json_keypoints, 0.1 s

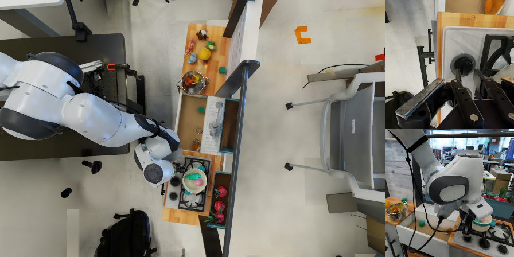R 568 -356 62, 12 -10 -99, 99 -9 13, 22. Camera 660 -190 1092, 0 4 -100, 100 -2 0
{"arm": {"points": [552.9, -343.9, 180.4, 546.9, -353.6, 59.1, 588.1, -357.5, 64.6]}}

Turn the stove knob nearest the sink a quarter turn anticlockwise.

{"arm": {"points": [554.5, -344.3, 168.7, 551.3, -356.2, 47.5, 592.8, -360.4, 54.2]}}
